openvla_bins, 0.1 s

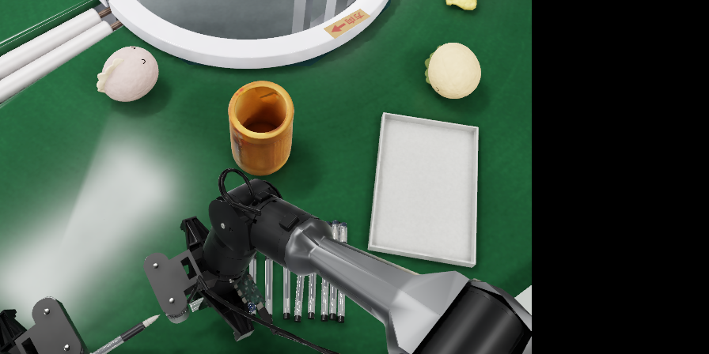R -81 159 803, -29 56 77, 46 79 -40, 12. L -238 233 746, 31 18 93, -57 -75 34, 5. Camera 850, 2 -45 -89

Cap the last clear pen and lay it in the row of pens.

126 129 127 128 128 128 0 130 127 128 129 128 128 0
